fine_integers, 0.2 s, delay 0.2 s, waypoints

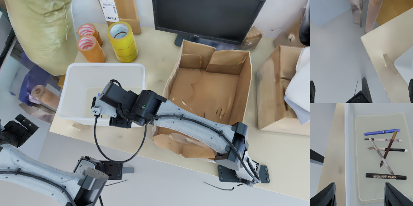R 191 194 223, 13 59 -80, 99 -9 9, 52. L 96 484 292, 31 41 -86, 80 -60 0, 98. Camera 2 -4 852, 35 8 -93, 2 -100 -7
19148,19409,22301,-19524,-18387,-7349,5250,9565,48437,29231,-25253,-12571,-6916,9820

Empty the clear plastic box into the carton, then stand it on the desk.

18634,20861,22694,-19178,-18448,-7725,5206,9545,48437,29267,-25290,-12546,-6946,9820
